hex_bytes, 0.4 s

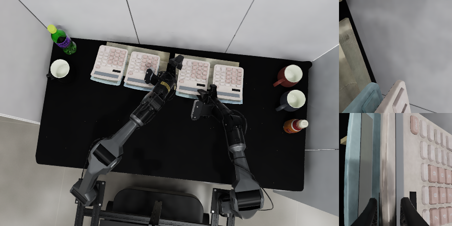R 121 1215 237, -44 66 61, 13 -62 77, 15. L 26 1222 349, 40 52 75, 25 -85 46, 99. Camera 1394, 0 99 13, 100 0 0

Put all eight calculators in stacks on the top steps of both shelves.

7EE7E481C800800800FFF8008047FE800800800010
